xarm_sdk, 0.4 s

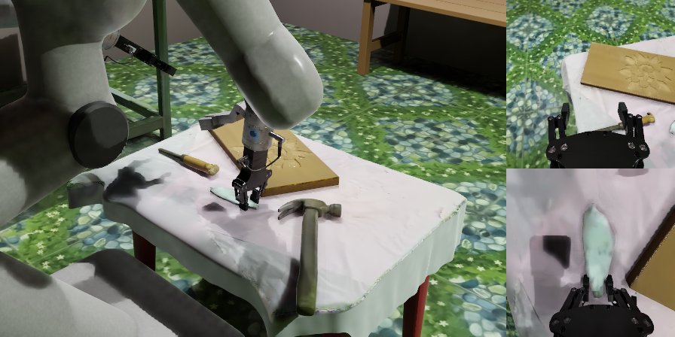R 318 -80 13, 0 14 -99, 100 6 1, 23. L 355 237 206, 80 -11 -60, -14 -99 -1, 69. Camera -418 -835 657, 62 62 -48, 71 -70 1
right.set_servo_cartesian([317.9, -80.3, 12.8, 179.7, -7.9, 93.4])
right.set_gripper_position(284)
left.set_servo_cartesian([355.1, 237.1, 205.8, -178.6, -53.3, -9.3])
left.set_gripper_position(850)

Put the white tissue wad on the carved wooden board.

right.set_servo_cartesian([317.5, -108.9, 56.2, 179.8, -7.9, 93.3])
right.set_gripper_position(202)
